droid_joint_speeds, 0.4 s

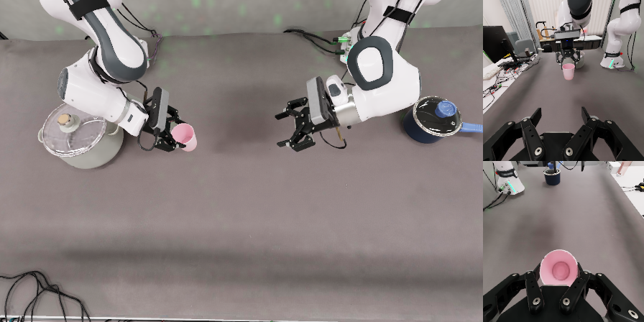R joints 8 2 20 -137 55 143 -105, 440 -188 201, -1 58 -82, 100 1 -1, 76. L joints -14 5 -15 -130 -82 136 125, 465 108 268, 2 -83 -56, -100 -1 -3, 88. Camera 802 32 935, -35 -4 -94, 0 100 -4

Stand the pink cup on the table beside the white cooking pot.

[-0.10, -0.09, -0.12, -0.17, 0.03, -0.09, -0.24, 0.59, 0.00, 0.01, 0.00, 0.01, 0.01, -0.01, 0.00, 0.00]
